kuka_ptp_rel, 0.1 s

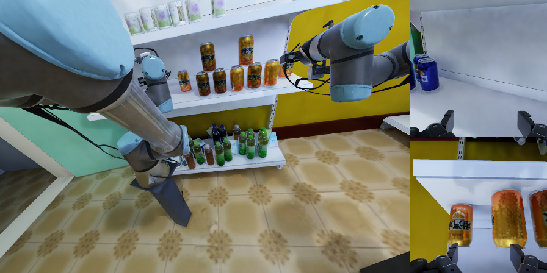R joints 128 -81 122 -200 -107 7, 473 -54 833, 88 31 -35, -33 94 0, 72. L joints -65 -57 -156 13 108 -186, 355 598 830, 68 67 -31, 70 -71 0, 85. Camera -261 41 997, 70 37 -61, 34 -92 -17

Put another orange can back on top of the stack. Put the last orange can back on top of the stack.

R: PTP_REL {A1 -1.13, A2 0.03, A3 0.64, A4 -1.02, A5 1.51, A6 -0.65}
R: GRIP(84.4)
L: PTP_REL {A1 -1.59, A2 -0.67, A3 0.00, A4 0.73, A5 1.16, A6 -0.44}
L: GRIP(84.1)
